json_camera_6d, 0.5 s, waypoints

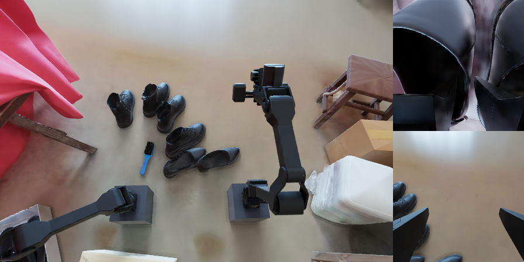R 217 -159 812, -2 -38 92, 100 -2 2, 86. L -697 521 876, 3 20 98, -87 48 -8, 21. Camera 1085, 1 -46 -89
{"right": {"position": [0.217, -0.159, 0.812], "rotation": [-0.008, -0.923, -0.385, 1.000, -0.016, 0.017], "gripper": 0.086}, "left": {"position": [-0.697, 0.521, 0.876], "rotation": [0.485, 0.854, -0.191, -0.874, 0.480, -0.075], "gripper": 0.021}}

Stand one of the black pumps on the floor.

{"right": {"position": [0.217, -0.159, 0.812], "rotation": [-0.008, -0.923, -0.385, 1.000, -0.016, 0.017], "gripper": 0.086}, "left": {"position": [-0.683, 0.462, 0.817], "rotation": [0.395, 0.894, -0.212, -0.919, 0.383, -0.096], "gripper": 0.062}}
